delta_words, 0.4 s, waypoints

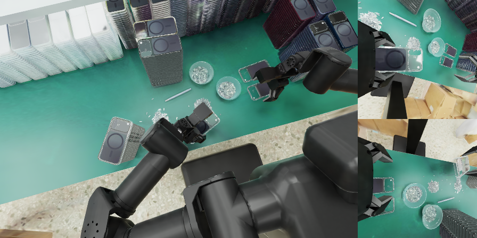R 341 843 303, -31 94 -16, -33 5 94, 93. L 72 840 138, 42 88 21, 60 -10 -79, 75. Camera 968, 0 98 21, 100 0 0

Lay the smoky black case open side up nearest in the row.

R left 45 up 81 near 35 tipnear 11 cw 4 tipleft 22 open 1 L right 62 up 75 away 32 tipaway 10 cw 2 tipright 24 close 6
